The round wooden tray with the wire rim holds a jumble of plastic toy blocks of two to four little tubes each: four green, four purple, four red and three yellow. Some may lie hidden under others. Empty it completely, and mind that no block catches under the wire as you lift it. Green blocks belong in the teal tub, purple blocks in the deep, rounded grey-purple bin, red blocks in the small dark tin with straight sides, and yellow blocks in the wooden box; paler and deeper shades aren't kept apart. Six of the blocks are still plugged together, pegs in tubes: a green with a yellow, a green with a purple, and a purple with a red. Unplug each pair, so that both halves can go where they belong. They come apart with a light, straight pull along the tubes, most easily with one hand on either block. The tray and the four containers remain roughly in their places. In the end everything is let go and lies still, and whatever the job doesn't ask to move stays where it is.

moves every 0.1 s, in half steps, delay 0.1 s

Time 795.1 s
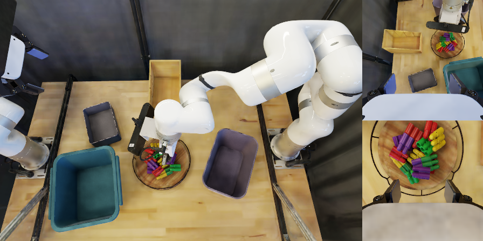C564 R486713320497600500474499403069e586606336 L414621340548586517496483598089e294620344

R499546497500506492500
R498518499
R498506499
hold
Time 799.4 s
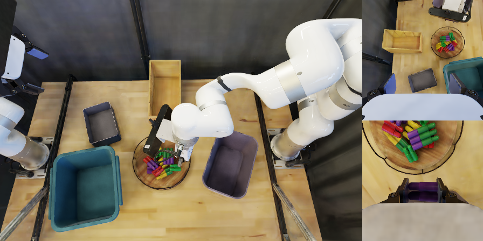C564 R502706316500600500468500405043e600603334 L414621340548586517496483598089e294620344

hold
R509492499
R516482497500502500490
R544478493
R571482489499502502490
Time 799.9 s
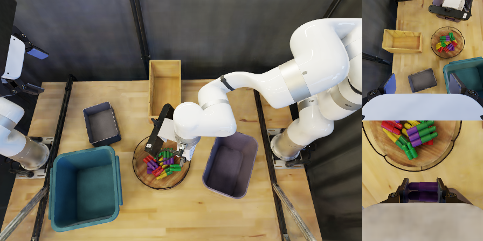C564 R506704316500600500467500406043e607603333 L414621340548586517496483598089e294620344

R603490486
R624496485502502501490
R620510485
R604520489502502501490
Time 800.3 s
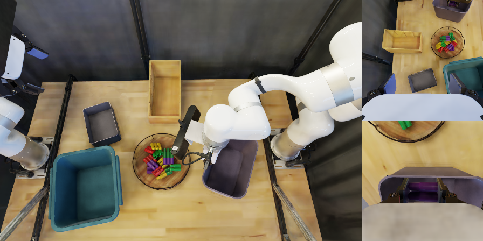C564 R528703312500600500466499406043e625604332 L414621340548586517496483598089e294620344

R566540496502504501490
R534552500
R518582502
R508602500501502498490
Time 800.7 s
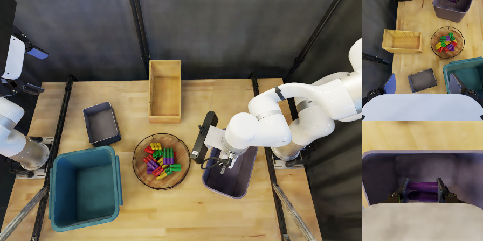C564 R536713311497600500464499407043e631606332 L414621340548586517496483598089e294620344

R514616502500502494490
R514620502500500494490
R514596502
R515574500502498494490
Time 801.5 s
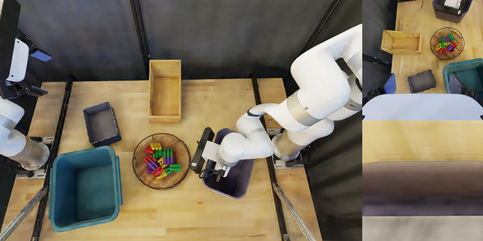C564 R538742311500600500464500407043e607602331 L418624339548586517495484599089e295619344

R500500500500500500516 L569586475495498509492
R500500500500500500506 L579600470495500509492
R500488500 L583610470496498513489
R500476500 L582610471496498513494
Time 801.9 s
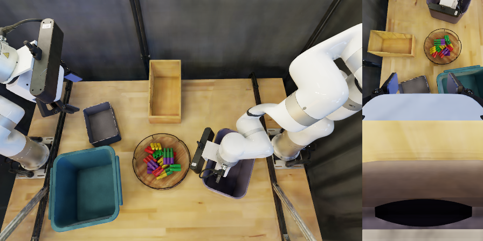C564 R538742311501600500464500407059e609602331 L434642333544589514495488599081e304613342

R496442499 L584610472496498511492
R496418499 L582610471496498513494
R485388500500500506500 L582610471496498513491
R487372500 L584608472496498511494
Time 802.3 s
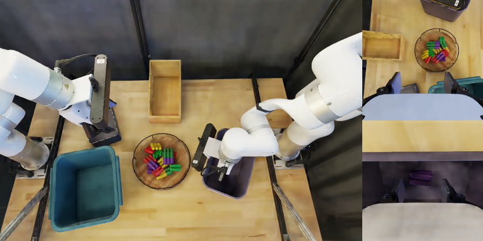C564 R540727311503600500464501407059e622604331 L452662326538592510495491599072e322605337

R485382500500502506500 L584608472496498511492
R487400500500502506500 L584608474496498511495
R501428532 L584610474496496511492
R508444561 L586608475496496511494
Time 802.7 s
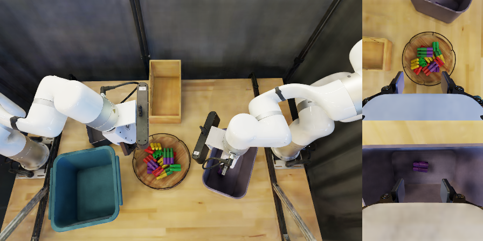C564 R539707314500600501464501407059e638608331 L470683320532594506493495600063e345602328

R522466597 L584610474499498510492
R528478618 L583610476500498508495
R534490626 L572616477499498510492
R534496626 L565622479497498510494
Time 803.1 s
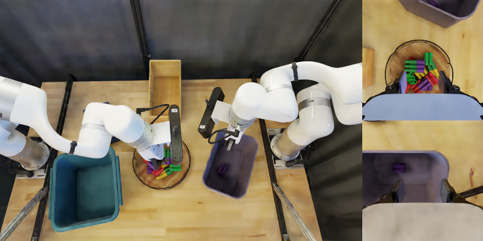C564 R545702337500600501465501406059e648613330 L487704314527596504492498600055e368607318

R529500608 L543612484497500510493
R526500590 L524600489497500510495
R517500560 L513566493498500506500
R509500537 L505544497
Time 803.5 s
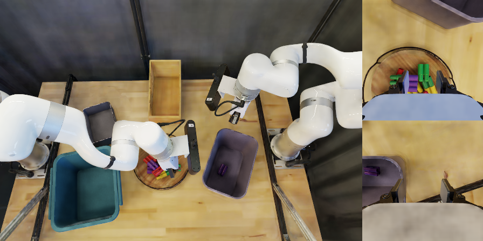C564 R550702356500600501463500407059e651615327 L493724312521598502491500600048e382615313

R505500516 L503518497
R501500504 L500506500
hold
hold
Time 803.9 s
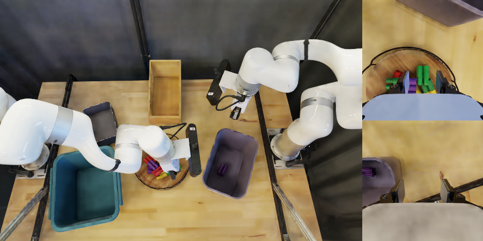C564 R550702358500600500463500407059e650615326 L493726311521598502492500600048e385617312

L502508501
L504516501
L502522501
L502522501
L504520501
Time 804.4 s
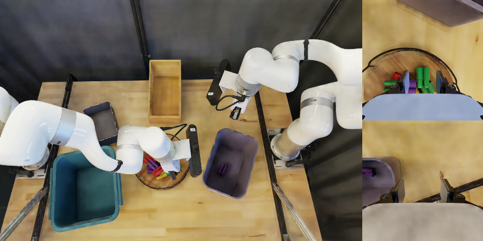C564 R550702358500600500463500407059e650615326 L494729311521598502492500600048e386618312

L504520501
L504520501499498502500
L502522501
L504522501
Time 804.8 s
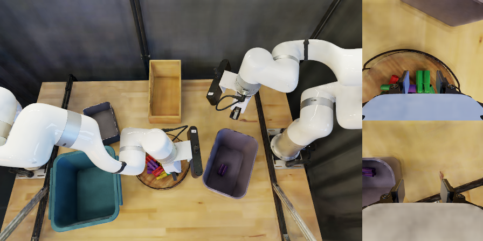C564 R550702358500600500463500407059e650615326 L495733312521598502491500600048e389620312

L502522501
L504520501
L504520501
L504520501
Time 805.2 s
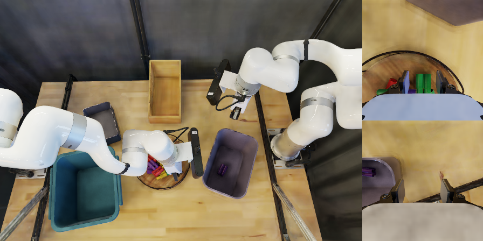C564 R550702358500600500463500407059e650615326 L496737312521598502491500600048e391622311

L502518501
L500510500
hold
hold
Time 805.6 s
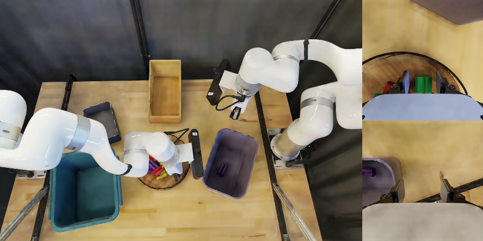C564 R550702358500600500463500407059e650615326 L496739312520598502491500600048e392623311

hold
L500500500500500500460
L500500500500500500460
L500500500500500500464
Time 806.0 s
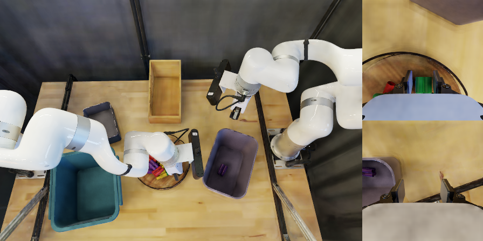C564 R550702358500600500463500407059e650615326 L496739312520598502491500600028e392623311

L500500500500500500473
L500500500500500500473
L500500500500500500473
L500488500
L500474500
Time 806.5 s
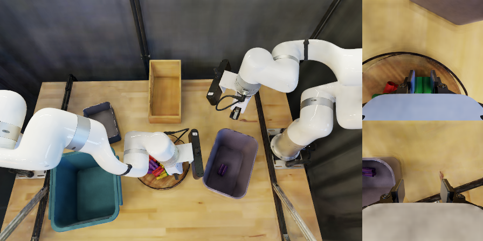C564 R550702358500600500463500407059e650615326 L495739312520598502491500600028e391622311

L502448501
L503432499
L491414495500500500490
L475408492499498504490
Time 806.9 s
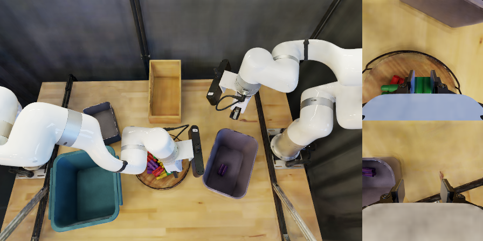C564 R550702358500600500463500407059e650615326 L494727312518598502491499600028e386618312

L436412482496496513490
L405422476496494520490
L403436474497494518490
L417446478497496516490
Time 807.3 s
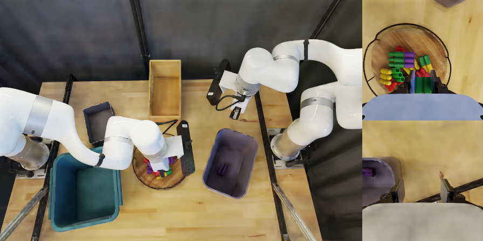C564 R550702358500600500463500407059e650615326 L477712307506600501487500599028e375610315

L443466488498498512490
L467478492498498506490
L485490495
L496496499
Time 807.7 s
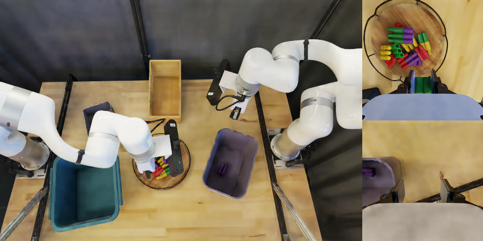C564 R550702358500600500463500407059e650615326 L469707306500600500485500599028e368607317

L498500499
hold
L487500496
L473500493
L437500487
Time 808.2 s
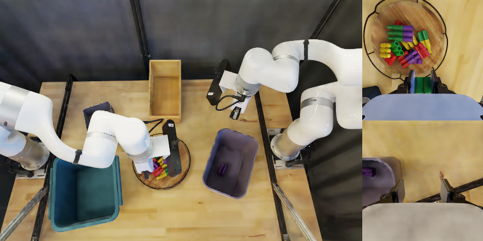C564 R550702358500600500463500407059e650615326 L466707305500600500485500599028e364605318

L410500480500498500490
L379500472
L360502471500498500490
L353502468
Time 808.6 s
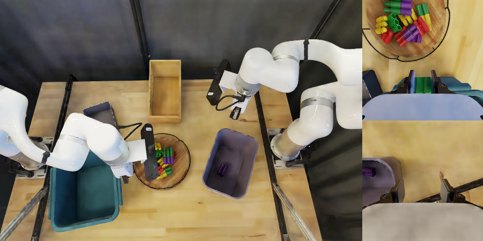C564 R550702358500600500463500407059e650615326 L444708301500600501482499598028e348602325

L353502468498498499490
L358506470
L362510471
L392522477500500500490
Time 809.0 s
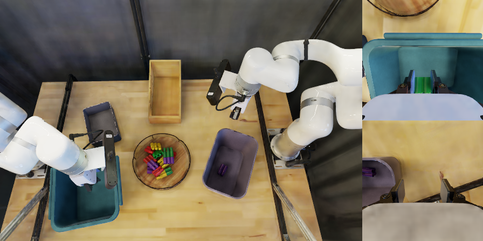C564 R550702358500600500463500407059e650615326 L415709294500600500480500598028e328603335

L421530484
L458552493500498500490
L486568498
L490598505
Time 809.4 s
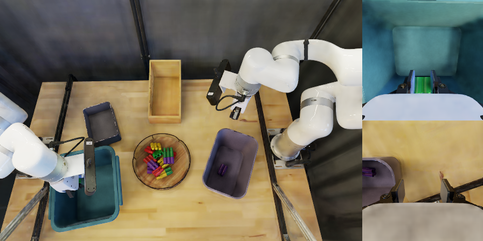C564 R550702358500600500463500407059e650615326 L406718291502600499479501598028e324604337

L490620505
L482610509504500508490
L482588509504500508490
R490502493498504499500 L492558506
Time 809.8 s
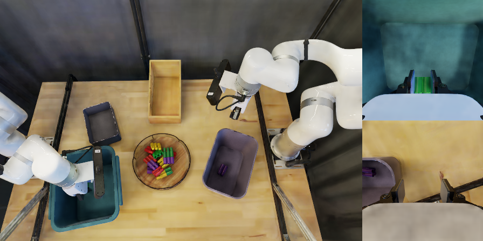C564 R550702358500600500463500407059e649614327 L406738291501600499479501598028e337601329

R477504486496508499500 L490542505
R451506470492518498500 L495520503501500503518
R428508456489528496500 L495508503502500501518
R406512445485534493500 L500502500500500500515
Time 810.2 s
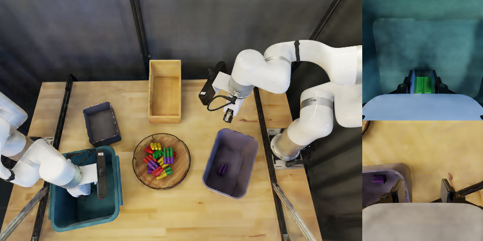C564 R540703352500600495450495414059e639609330 L405743292500600500478500598040e344601325

R388514435483540493500 L497502501500500500505
R381516431484542491500 L499490502
R381516431484542491500 L497478501
R379516431485540489500 L503446499
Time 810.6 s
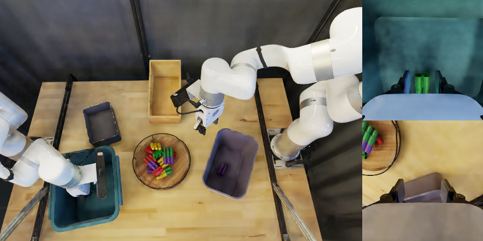C564 R516705338501598482423489437059e614603335 L404742293499600500479499598044e340601327

R379518431485538487500 L505422497
R381532431483540486495 L513392492
R385546432481544486495 L513376493
R417564451483542482495 L515384492495500494500
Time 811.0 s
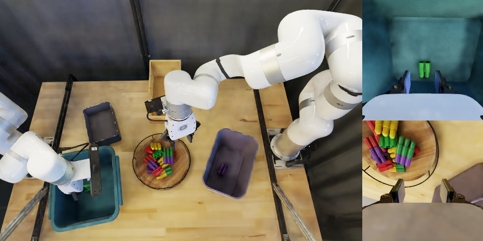C564 R492711323502595469406492467056e589606338 L403723293497600501479498598044e326603336

R445576468483540482500 L514402494495500494500
R473562487488528486500 L509434497
R494544498495516490500 L508456496
R497518501497508497500 L503482499
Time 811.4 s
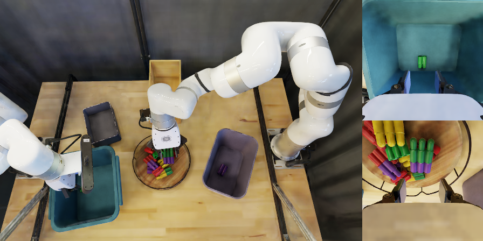C564 R485723319504592460401499488054e575611341 L404709293499600500479500598044e317606341

R502506501 L505492497
R502502501 L500500500
R500500500
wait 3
R501508498
R499516496
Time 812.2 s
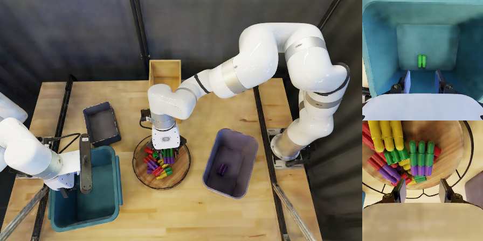C564 R484724319504591459401499489054e574612341 L405708292500600500479500598044e316607342

R502520492
R503520490
R503520490
R502520492
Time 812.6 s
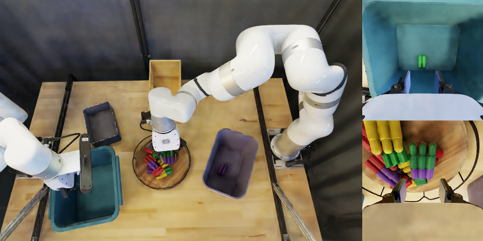C564 R484728317504591459401499489054e572613341 L405708292500600499479500598044e316607342

R504520493
R502518492
R503518490
R503520490
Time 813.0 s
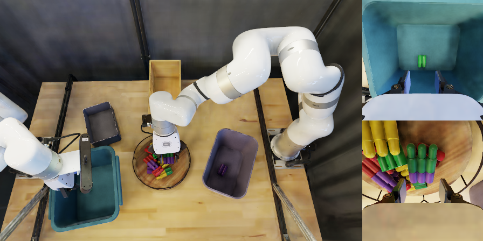C564 R485732316504591459401499489054e570614341 L405708292500600499479500598044e316607342

R502520492
R502520492
R502518492
R504512495
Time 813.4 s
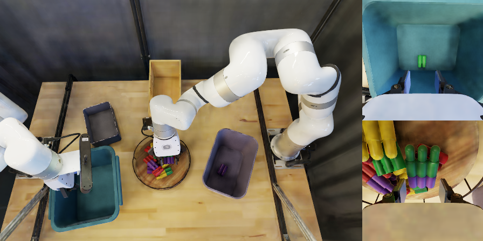C564 R485735315504591459401499489054e569614340 L405708292500600499479500598044e316607342

R503504497
hold
hold
hold
R500500500503500499460
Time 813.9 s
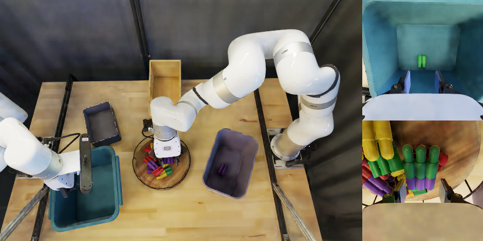C564 R485736314504591459401500489054e569615340 L405708292500600499479500598044e316607342

R500500500503500499460
R500500500500500500460
R499502502500500500460
R499500502500500500460
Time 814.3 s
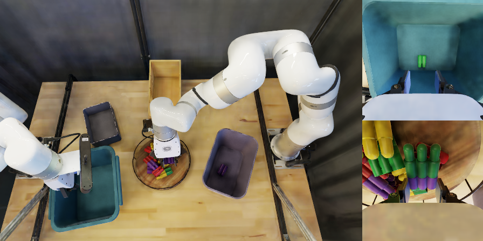C564 R485736314504591460401500489043e569615340 L405708292500600499479500598044e316607342

R500500500500500500460
R500488500
R500476500
R497452501
R497434501
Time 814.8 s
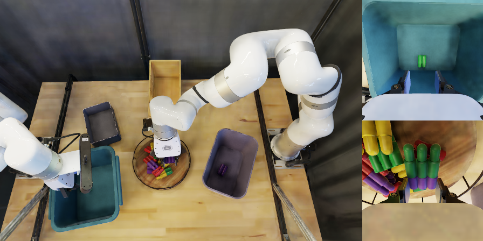C564 R486732314506591459401501489043e572613340 L405708292500600499479500598044e316607342

R488422505502492513490 L502486501502502494500
R483418507505482523490 L504470501501502490500
R487444507515460540490 L529444509501506477506
R490470505523442560490 L555426519502508467506
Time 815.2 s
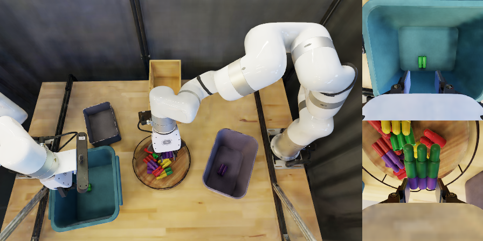C564 R482717316494593465406483472043e581608338 L407702294508600501481500598046e312609343

R504488499530438558490 L592436533502508461509
R506488500533438554490 L620456546502510461506
R502488501538436552490 L627484557504506468507
R501490504543438549490 L628500559503504470505
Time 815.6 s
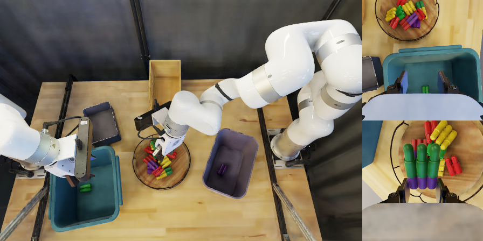C564 R480714317466592480444463426043e592604336 L431691302537593501489503599055e312609341

R501490503549440545490 L628510561505506472507
R501490504551444543490 L627510563507506471505
R498494506537464528490 L612512556506504475506
R506504508523480514490 L556516530503500490500
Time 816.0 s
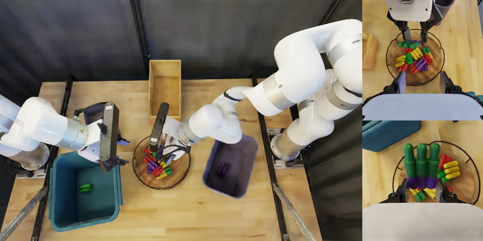C564 R480711317445583492487482403043e596603335 L458690313558581502495502600062e324603333

R492492506517484512490 L552512529503500490500
R491490501513488511490 L541500517503502490500
R494494506513490511490 L511510512
R497500518512494510490
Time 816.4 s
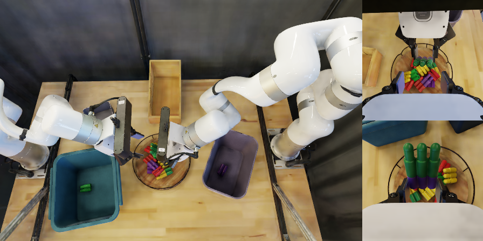C564 R480711316440580494499492400043e594604337 L464692317561579503495500600064e333601330

R495496517512492510490 L515500505501502496500
R489492513515490511490 L528500511500502492500
R490492505508494507490 L518504510
R492492498 L505506506
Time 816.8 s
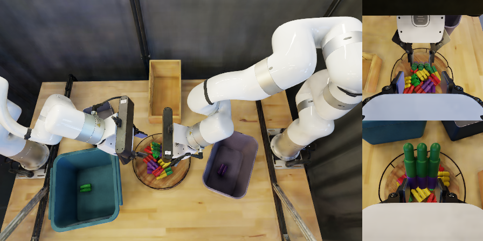C564 R479710319436577497504500400043e593604337 L467692318564577503496500600064e335601329

hold
hold
hold
L511512499
L521524500
